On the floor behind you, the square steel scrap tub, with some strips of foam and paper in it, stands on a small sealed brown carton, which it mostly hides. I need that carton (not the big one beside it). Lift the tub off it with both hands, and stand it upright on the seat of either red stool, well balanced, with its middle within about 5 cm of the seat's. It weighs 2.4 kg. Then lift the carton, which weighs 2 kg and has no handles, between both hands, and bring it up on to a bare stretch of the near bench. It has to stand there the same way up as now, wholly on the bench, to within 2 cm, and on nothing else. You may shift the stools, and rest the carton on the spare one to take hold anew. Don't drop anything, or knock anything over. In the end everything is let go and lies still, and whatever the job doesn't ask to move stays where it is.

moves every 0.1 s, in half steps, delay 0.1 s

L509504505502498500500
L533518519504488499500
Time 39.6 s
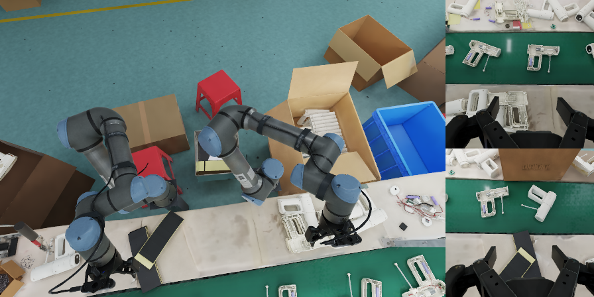C566 R419724223505589454401497484088 L601721250507588452401501487087

L568538543511476496500
L600558572515462492500
L623574604522450491500
L636586639526438490500
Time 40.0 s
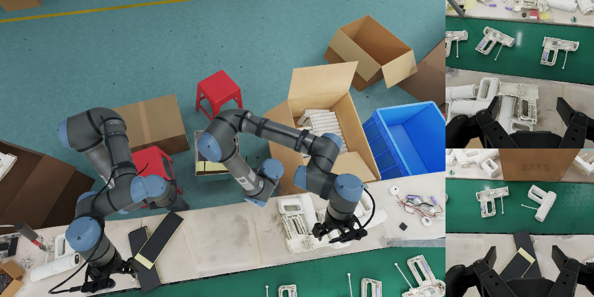C566 R419724223505589454401497484088 L614729259517591461405505471087

L637596671532430491500
L624598704534424491500
L601602732537418494500
L570598754539414494500
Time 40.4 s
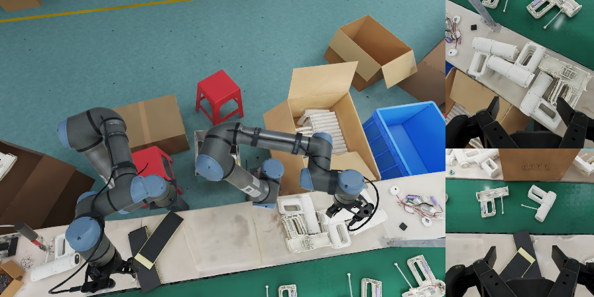C566 R419724223505589454401497484088 L638746291533594491427519435087

L532596764543412499500
L489588763542410501500
L448580753544410505500
L413570731542412506500
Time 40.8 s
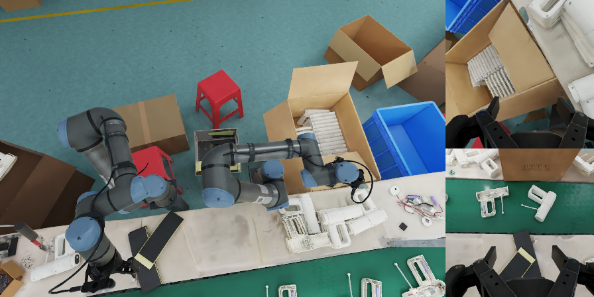C566 R419724223505589454401497484088 L644762333529591529465538415087

L385560703541416510500
L368550670537422512500
L360540634534428513500
L363532602530436513500
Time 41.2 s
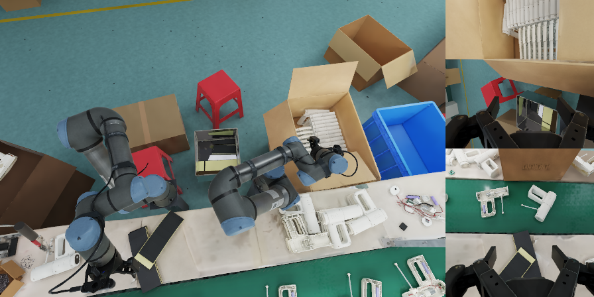C566 R419724223505589454401497484088 L622774375495579562511562422087

L374524571526444512500
L393518548521456511500
L421512528515468508500
L451506515509480505500
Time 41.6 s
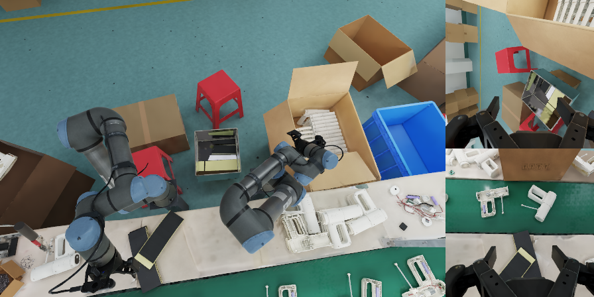C566 R419724223505589454401497484088 L600779387467567567529574440087

L479502505504490503500
L496498501
hold
hold
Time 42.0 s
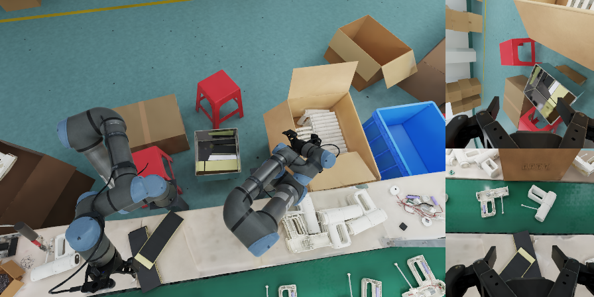C566 R419724223505589454401497484088 L596780389461564566532576444087

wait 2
R514512500502500498500
R552544502509496493500
R610590509521492485500
R663638529531490481500
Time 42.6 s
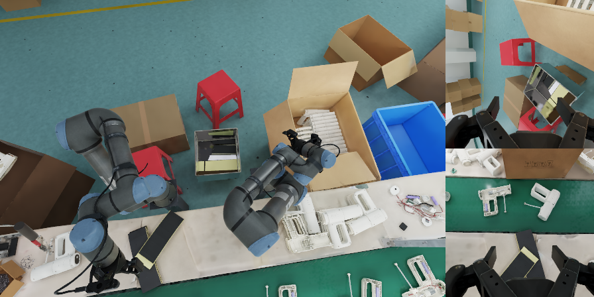C566 R425729223508590457401500483088 L596779389461564566532576444087

R699674563544490478500
R714700608553490482500
R639634584538492490500
R626640617541494494500
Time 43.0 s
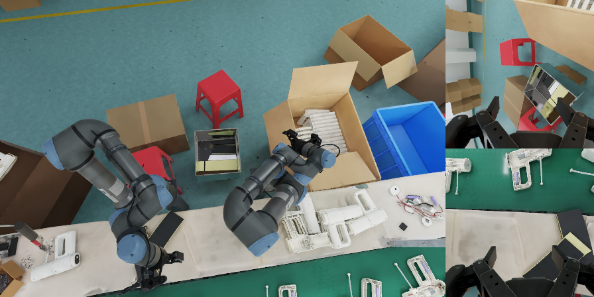C566 R459759236521596483404517479088 L596779389462564566532576444087

R617658660548494501500
R601640645544496503500
R566628662543496511500
R538632688546500517500
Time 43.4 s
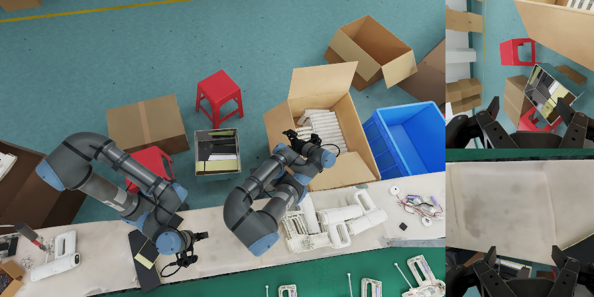C566 R478784260521597510404523482088 L596779389461564566532576444087

R530618669540498516500
R498598658537500522500
R471592661536500528500
R440612701542500541500
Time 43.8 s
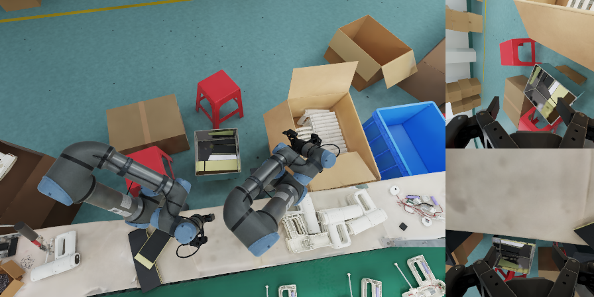C566 R481804290510593534402515486088 L596779389461564566532576444087

R429580659531500537500
R434554611522500530500
R453532566513500520500
R480514527505500509500
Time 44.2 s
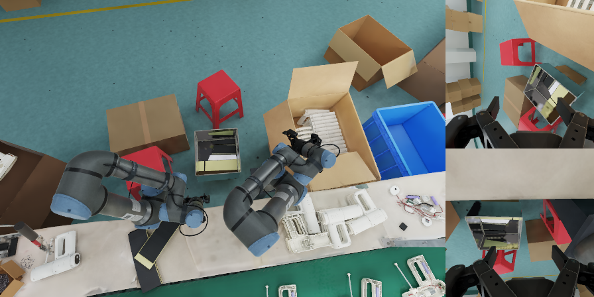C566 R469818318490585552401496487088 L596779389461564566532576444087

R495504507
hold
hold
hold
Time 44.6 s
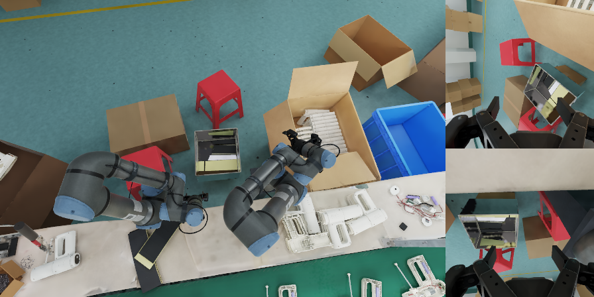C566 R468820320488584553401494487088 L596779389461564566532576444087

hold
R504500501500498500500
R512504504499492496500
R523508508497482491500
R536516516498472488500
R547522523497464483500
R558530533497456479500
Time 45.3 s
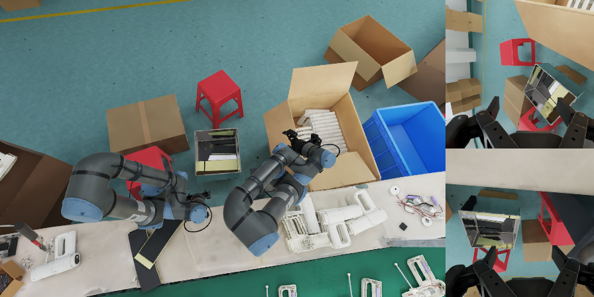C566 R472821322487586550403499475088 L596779389461564566532576444087

R564536542496448475500
R570542555496440471500
R572550570497434469500
R572558586497430467500
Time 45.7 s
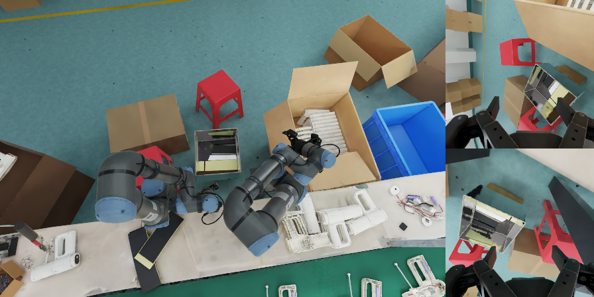C566 R484828330485589543418513444088 L596779389461564566532576444087

R567566600499426465500
R559572614500420464500
R547580627502416462500
R533586639502414462500
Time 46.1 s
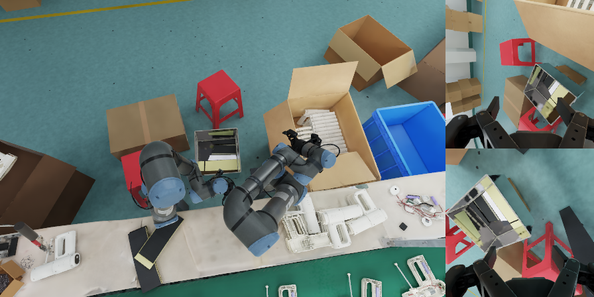C566 R496840349487593536457527414088 L596779389461564566532576444087

R514592644504414460500
R495594647504414460500
R476598644506414460500
R458596639508414463500
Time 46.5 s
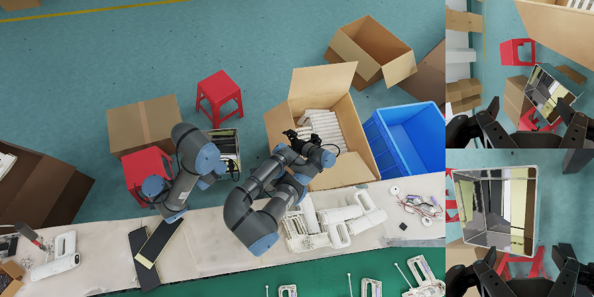C566 R498856375492594532516533407088 L596779389461564566532576444087

R441596631510416463500
R427592618510418463500
R417590602512420463500
R410584587511424465500
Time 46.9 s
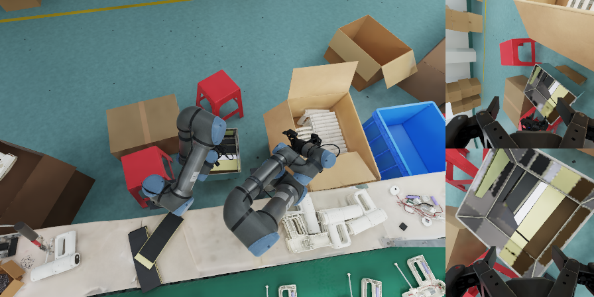C566 R489871396497594535562529427088 L596779389461564566532576444087

R406578570511430469500
R405570554511436471500
R411562539512440474500
R417552526512446476500
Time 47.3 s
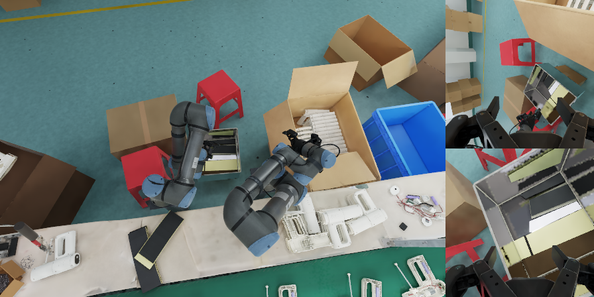C566 R471887411499591542594515470088 L596779389461564566532576444087

R429544517511454479500
R438536509509462483500
R451528504506468487500
R464520500506476489500
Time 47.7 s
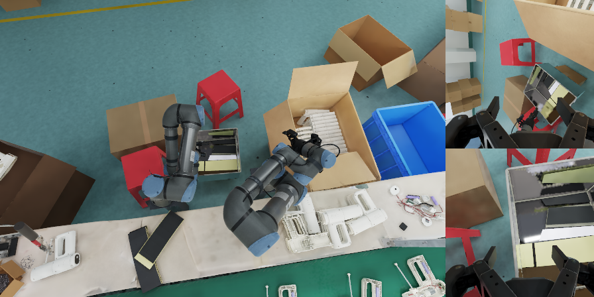C566 R458894414497588547600504498088 L596779389461564566532576444087

R480512501503486492500
R492508499503494496500
hold
hold
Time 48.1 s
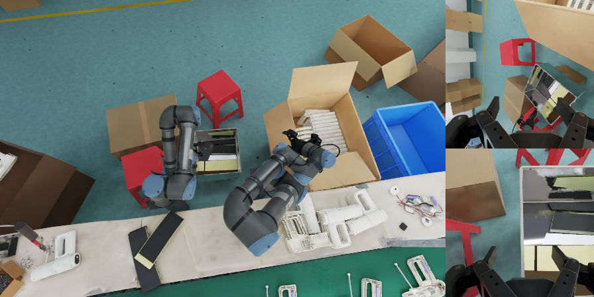C566 R454896414497587549600500507088 L596779389461564566532576444087

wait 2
L500502502
L503504507498498498500
L506510515496496497500
L510514524493492495500
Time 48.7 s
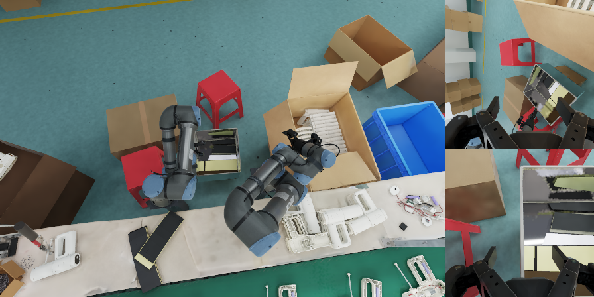C566 R454897414497587549600500507088 L596780389462565565533576444087

L515518533491488495500
L518524541489486492500
L518532551489484490500
L516540563488482488500
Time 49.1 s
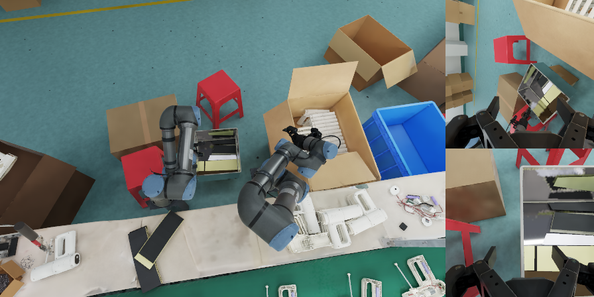C566 R454897414497587549600500507088 L599784396460570559540571442087

L513546575488480486500
L509556584486478484500
L502566593487476482500
L492576602487476480500
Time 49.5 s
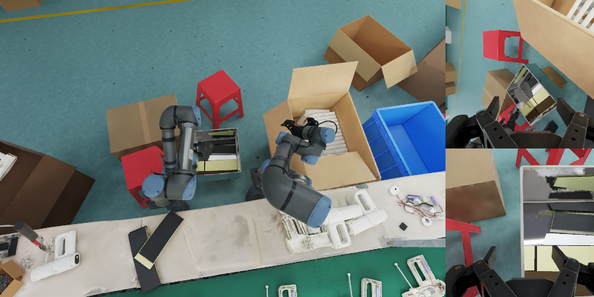C566 R454897414497587549600500507088 L601792409460578548553562443087

L481586608489474478500
L469596610490474476500
L456606611492472476500
L441616606494474475500
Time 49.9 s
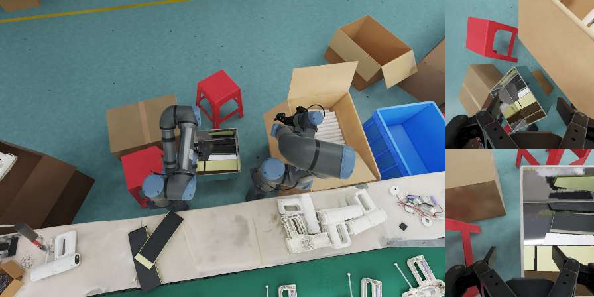C566 R454897414497587549600500507088 L597808429464587535570550449087

L428624600496474475500
L417630590496474473500
L409634579498472473500
L401638564502472474500
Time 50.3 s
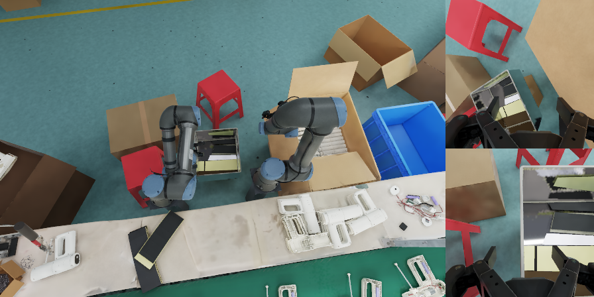C566 R454897414497587549600500507088 L584831447474593527585536461087

L397640549504472474500
L398638533506474475500
L402632517508476475500
L407628502510476477500
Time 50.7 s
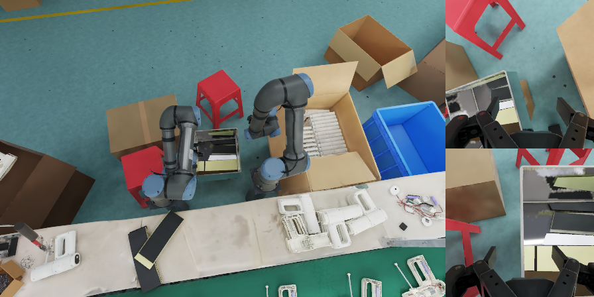C566 R454897414497587549600500507088 L566856455485595526595522477087

L416620491511478479500
L426612482511478483500
L437602476511480483500
L446590471510482485500
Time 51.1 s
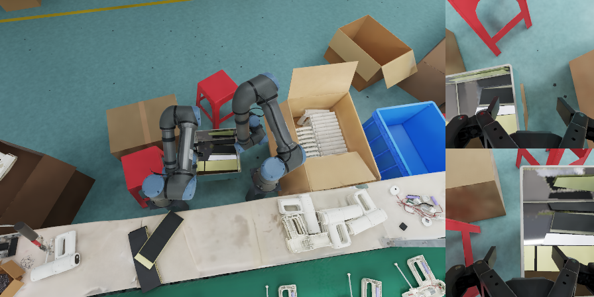C566 R454897414497587549600500507088 L551878454493595531599510492087

L456578469510484487500
L466566468509486491500
L474554472509488491500
L481542477507490493500
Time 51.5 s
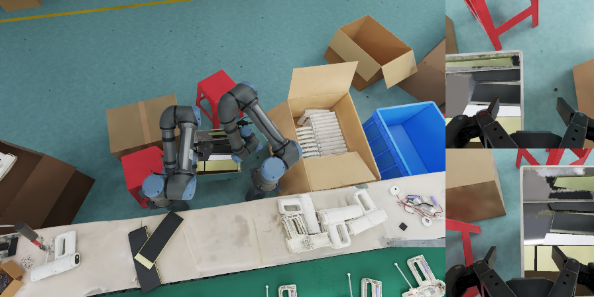C566 R454897414497587549600500507088 L543892448496593537600503503087

L488530484505492495500
L493518491
L497508495
hold
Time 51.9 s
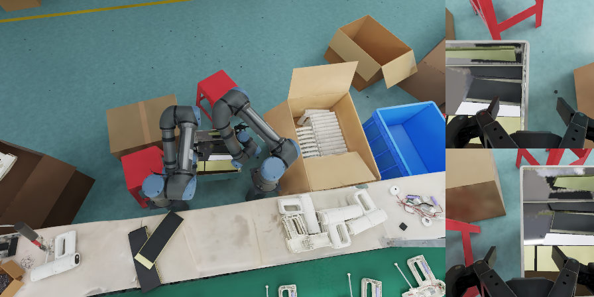C566 R454897414497587549600500507088 L541897445497592539600500507087

hold
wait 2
R499506492 L501508492
R501514482 L502516484502502500500
R500522476 L503522478500504500500
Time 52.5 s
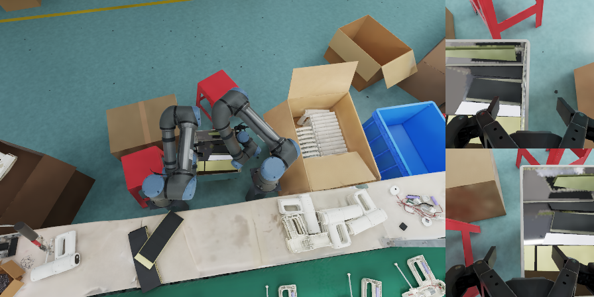C566 R454897414497587549600500507088 L541898444497592539600500507087

R502522474 L503522478
R500514484 L502514486
R502518490500500500483 L501518492500502500483
R500524498500502500483 L500524498500502500483
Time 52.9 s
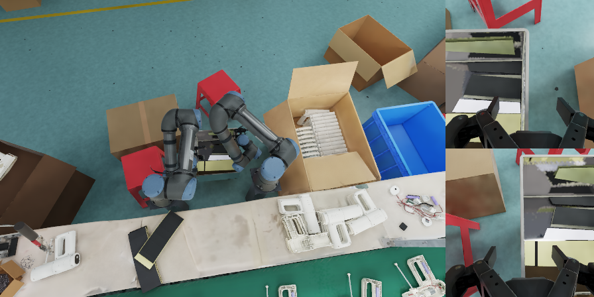C566 R454901410497587549600500507088 L541901441498592539600500505087

R499534496500502500483 L500532498500502500484
R500532498 L500532498
R498524498 L500524498
R500524500500498500469 L500524498500500500469
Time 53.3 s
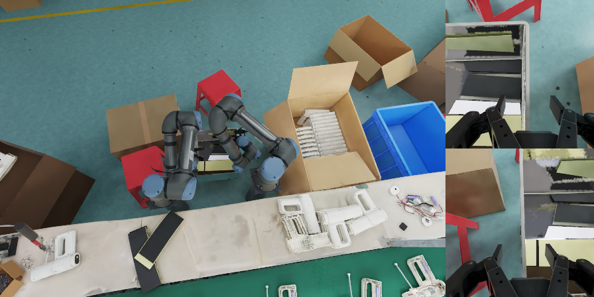C566 R454906409497587549600500506070 L541906441498592539600500504071

R500528498500498500469 L500526500500500500469
R500534500500500500470 L500532500500500500470
R500534498498500500485 L500534500500500500485
R500524500 L500524500
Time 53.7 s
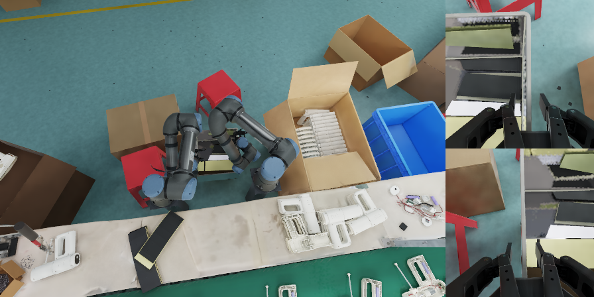C566 R454911409497587549600500507040 L541911441498592539600500504040

R500508500500500500483 L500510500500500500483
R500496500500500502483 L500496500500500500483
R500492500500500500476 L500492500500500500476
R500494500500500500490 L500492500502500500491
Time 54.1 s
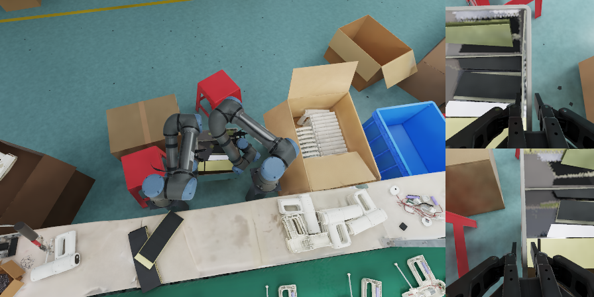C566 R454913409497587549600500507023 L542913441498592539600500504023

R500494502500500500486 L500492500502500500486
R500494500500500500493 L500494500500500500494
R498494500500500500486 L500494500498500500485
R500494500500500500492 L500494500500500500492
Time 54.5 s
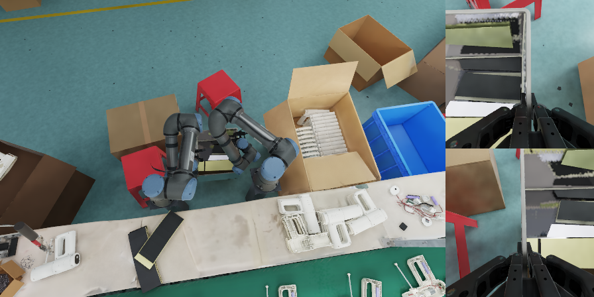C566 R454912409496587549600500507008 L542912441498592540600500504008

R500494500500500500492 L500494500500500500492
R500492500500500500493 L500492502502500500494
R499480504500500500493 L497480504500500500494
R499466508502500500493 L499468504500500500494
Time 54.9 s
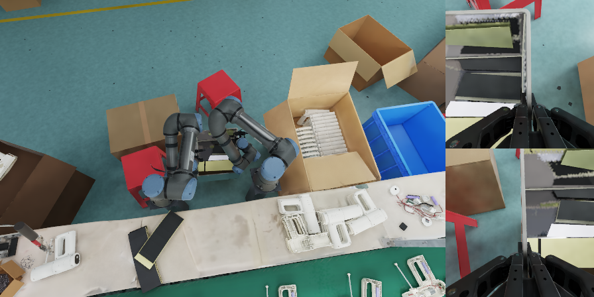C566 R454911408497588548600500507007 L542911440498592539600500504006

R500440514 L498442510
R499424518 L500426514
R498400536 L499400530
R499392548500502500493 L499392542
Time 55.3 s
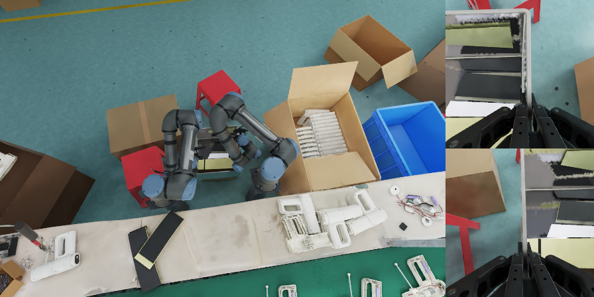C566 R454901410496587548600500507007 L542901442499592539600500504006

R499388569 L500390563
R500396579 L501398569502502500494
R498408593502502500493 L502408581
R497414599502504500493 L501416587502504500494
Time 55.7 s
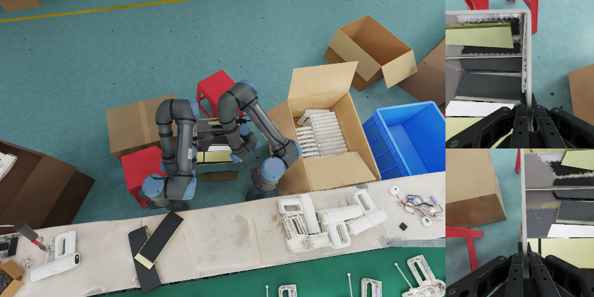C566 R454882422497588548600500506007 L542883453499592539600499504006

R498422605 L501424595
R500424607502504498493 L503426598500504500494
R499428609 L503428598
R499428609502504500493 L503428598500504502494
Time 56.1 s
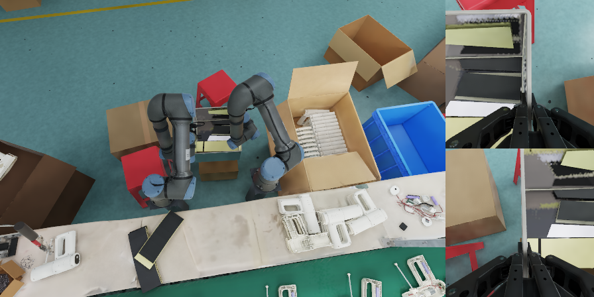C566 R454869440498588548600500503007 L542869469500592539600499502006

R499426609 L503428598
R497426609502504500493 L503428598502504502494
R497426609 L501426597502504500494
R497426611502504500493 L503426598
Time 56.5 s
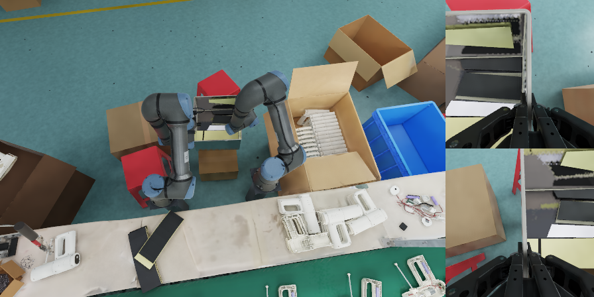C566 R454858457499588548600500502007 L543859484500592539600500500006

R499424609 L503426598502504500494
R499424609502504500493 L503426598
R497424609 L503426598500504500494
R497426609502504498493 L503426598
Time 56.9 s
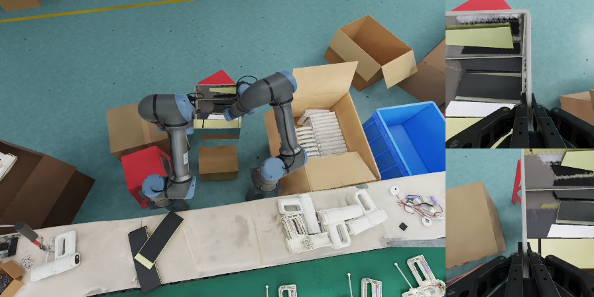C566 R454845478500588548600500499007 L543845503501592539600500497006

R497424609 L503426598500504500494
R499424609502504500493 L503426598
R497448572 L502448565
R497474532 L502474529
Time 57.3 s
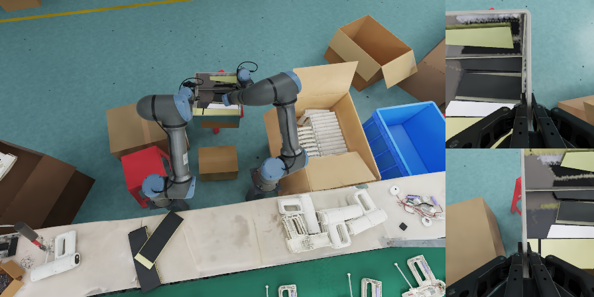C566 R454834495501588548600500498007 L544834519502592539600499495006

R498494502
R498494502
R497492504 L500496502
R497492504 L500496502
R497492504 L500496502
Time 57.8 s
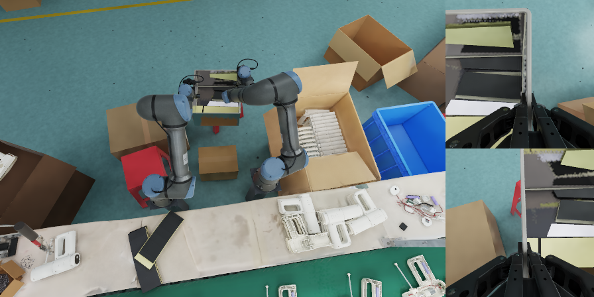C566 R454832499501588548600500497007 L544832522502592539600500495006

R498494502 L500496502
R498496502
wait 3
R498502514 L502500512
R498506524 L501504522502502500494
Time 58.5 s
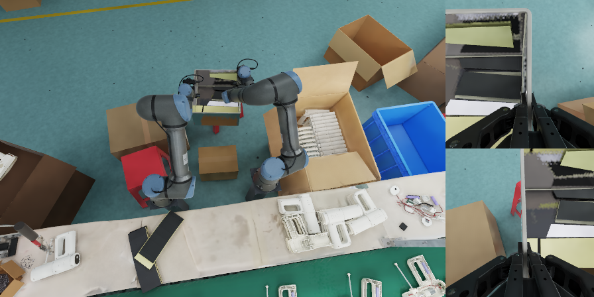C566 R454831499501587549600500497007 L544832522502592539600500495006

R499510534 L502508529
R499514530 L502512527
R499512532498502500493 L502510529
R499512530 L502510529500502500494
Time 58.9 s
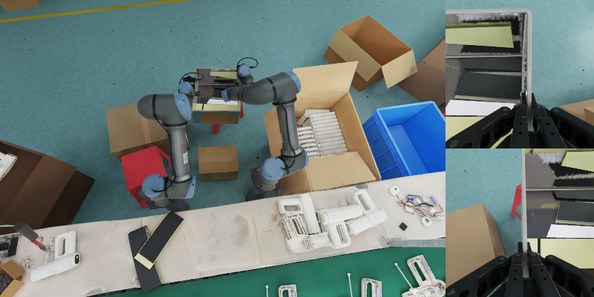C566 R454832505501587549600500497007 L544833527502592540600500495006

R499512530 L502510527
R501512522 L503508521
R501512522 L503508523
R500512524 L502510525
